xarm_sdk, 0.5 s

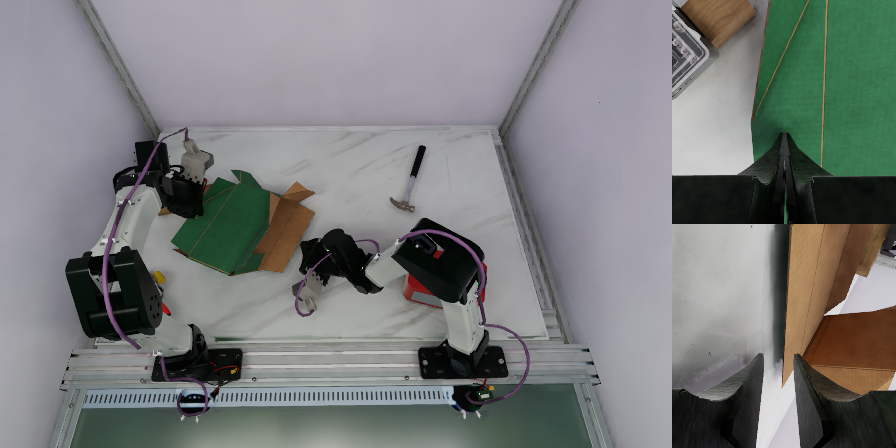R 295 66 29, 36 76 -54, 21 50 84, 26. L 349 324 144, 51 -24 -83, -41 -91 1, 0. Camera -184 -6 960, 51 -1 -86, -1 -100 0
right.set_servo_cartesian([295.2, 65.6, 29.0, 122.6, 0.9, 155.5])
right.set_gripper_position(260)
left.set_servo_cartesian([349.2, 324.1, 144.1, 179.4, -34.4, -24.2])
left.set_gripper_position(0)

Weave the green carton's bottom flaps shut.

right.set_servo_cartesian([301.1, 80.8, 18.3, 123.2, 0.9, 155.1])
right.set_gripper_position(267)
left.set_servo_cartesian([350.8, 328.4, 143.6, 179.8, -34.2, -24.4])
